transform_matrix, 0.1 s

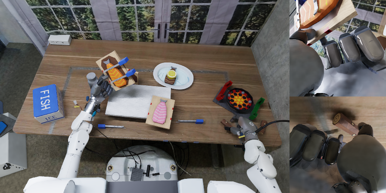R 372 -485 25, 27 22 -94, -63 77 0, 45, tips -60 -132 238, -59 -189 237, -25 -143 134, -4 -144 128, 9 -151 122. L 544 160 255, 14 -71 69, 81 -32 -49, 8, tips -76 150 218, -74 165 218, -40 140 131, -21 144 128, -4 149 121. Camera -2 -2 986, 50 -2 -86, -1 -100 1
right matrix: -0.724 -0.634 0.272 0.372 -0.595 0.773 0.219 -0.485 -0.349 -0.004 -0.937 0.025; gripper: 0.045; thumb: -0.060 -0.132 0.238; index: -0.059 -0.189 0.237; middle: -0.025 -0.143 0.134; ring: -0.004 -0.144 0.128; little: 0.009 -0.151 0.122
left matrix: -0.567 0.812 0.141 0.544 -0.631 -0.317 -0.708 0.160 -0.530 -0.491 0.692 0.255; gripper: 0.008; thumb: -0.076 0.150 0.218; index: -0.074 0.165 0.218; middle: -0.040 0.140 0.131; ring: -0.021 0.144 0.128; little: -0.004 0.149 0.121

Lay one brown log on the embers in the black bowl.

right matrix: -0.720 -0.638 0.273 0.373 -0.599 0.770 0.219 -0.482 -0.350 -0.006 -0.937 0.017; gripper: 0.048; thumb: -0.060 -0.133 0.238; index: -0.059 -0.188 0.237
left matrix: -0.567 0.811 0.142 0.544 -0.631 -0.318 -0.708 0.160 -0.529 -0.491 0.692 0.255; gripper: 0.000; thumb: -0.075 0.150 0.218; index: -0.074 0.164 0.218
